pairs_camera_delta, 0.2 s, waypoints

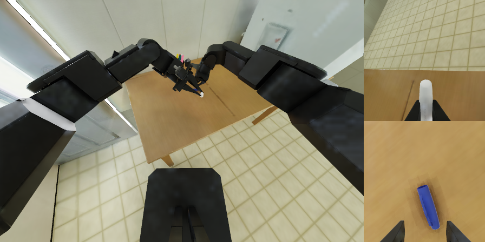R 89 -222 597, -26 41 87, 26 -84 47, 35. L 68 -108 389, 80 57 18, -60 77 21, 9. Base. Camera 470, 0 -50 -87

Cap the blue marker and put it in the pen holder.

R: position x=+1 y=+5 z=+3 rotation rx=-0.4 ry=+0.1 rz=-0.1 grip=+1 | L: position x=-20 y=-6 z=-25 rotation rx=-5.8 ry=+6.6 rz=-7.1 grip=-7
